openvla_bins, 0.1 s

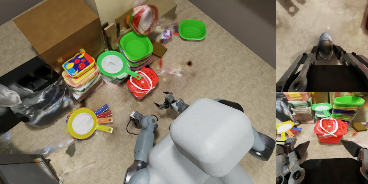R 142 36 1273, -64 -32 70, 65 -72 26, 101. L -29 212 1433, -33 6 94, 60 -76 26, 43. Camera 1449, 0 -33 -94

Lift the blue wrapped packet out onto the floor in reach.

128 128 128 128 128 128 255 128 128 128 128 128 128 175
